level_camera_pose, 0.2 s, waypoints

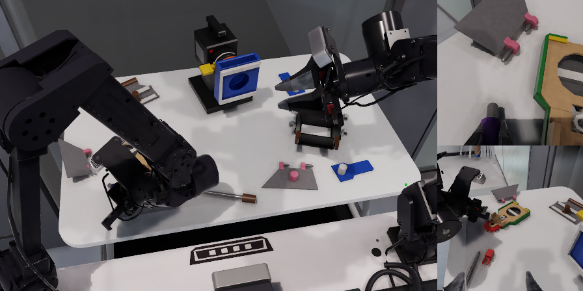R 114 503 545, -95 32 1, 2 0 100, 40. L -190 673 469, -64 63 45, 55 -3 83, 14. Camera 698, 0 76 65, 100 0 0
R529626386405532501502500600040 L453668367436563545555497583014

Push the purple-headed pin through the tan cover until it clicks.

R529626386405532501502500600039 L453664367445574539557499582000
